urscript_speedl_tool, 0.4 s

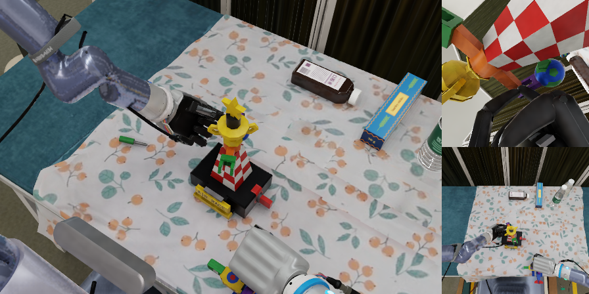R 68 734 253, 0 100 -1, -80 1 60, 23, tips -36 73 128, -36 118 135, -33 84 80, -50 84 71, -68 90 65. L 25 677 525, 99 -12 6, 7 82 57, 0, tips 43 83 123, 48 106 130, 39 83 79, 54 84 68, 70 91 59. Camera 822, 0 82 57, 100 0 0

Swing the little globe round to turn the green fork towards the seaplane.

speedl(in_tool([0.000, 0.000, 0.000, 0.00, 0.00, 0.00]), a=5) # right
rq_move(255) # right
set_thumb([0.000, 0.000, 0.000]) # right
set_index([0.000, 0.000, 0.000]) # right
set_middle([0.000, 0.000, 0.000]) # right
set_ring([0.000, 0.000, 0.000]) # right
set_little([0.000, 0.000, 0.000]) # right
speedl(in_tool([0.010, -0.003, 0.032, 0.43, 0.67, 0.52]), a=5) # left
rq_move(255) # left
set_thumb([0.000, 0.000, 0.000]) # left
set_index([0.000, 0.000, 0.000]) # left
set_middle([0.000, 0.000, 0.000]) # left
set_ring([0.000, 0.000, 0.000]) # left
set_little([0.000, 0.000, 0.000]) # left
